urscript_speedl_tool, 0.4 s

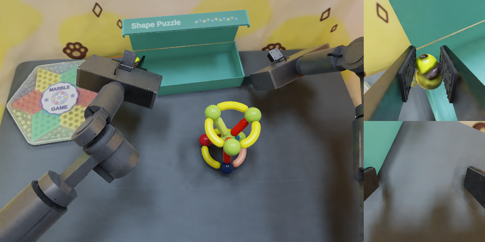R 225 616 430, -24 85 47, 89 -1 46, 94. L -123 541 424, 9 52 85, 95 21 -23, 24. Camera 647, -1 91 41, 100 1 0

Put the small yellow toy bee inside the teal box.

speedl(in_tool([0.000, 0.000, 0.000, 0.00, 0.00, 0.00]), a=5) # right
rq_move(1) # right
speedl(in_tool([0.001, 0.040, 0.042, -0.02, 0.00, -0.01]), a=5) # left
rq_move(217) # left
